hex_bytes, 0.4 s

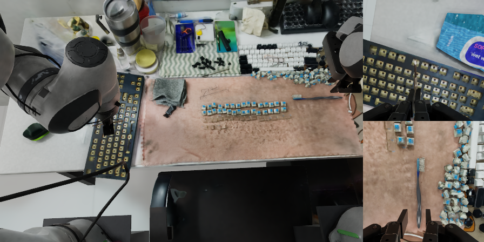R 449 717 386, 0 100 0, -3 0 100, 30. L -215 735 276, -15 99 1, -22 -4 98, 5. Camera 811, -1 94 35, 100 1 0

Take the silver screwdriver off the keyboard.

7FF7FC802800800800A9D7FE7FE805800800800FFF
